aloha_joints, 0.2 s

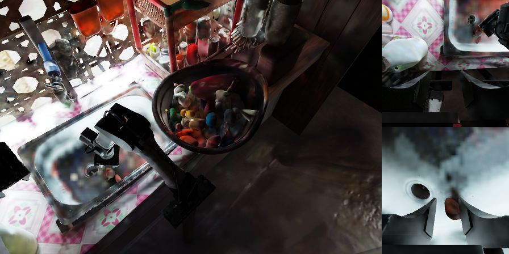R joints 16 128 64 -7 6 57, 385 -84 -95, 34 -1 -94, -63 -75 -21, 46. L joints -14 87 110 -87 -6 -12, 279 152 310, 44 0 -90, -1 -100 0, 59. Camera -199 -4 941, 38 -39 -84, -70 -71 2
[-0.237, 1.524, 1.928, -1.524, -0.100, -0.207, 0.68, 0.287, 2.235, 1.118, -0.128, 0.104, 0.995, 0.53]

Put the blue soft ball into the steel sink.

[-0.237, 1.524, 1.928, -1.524, -0.100, -0.209, 0.67, 0.286, 2.237, 1.122, -0.113, 0.111, 0.998, 0.52]
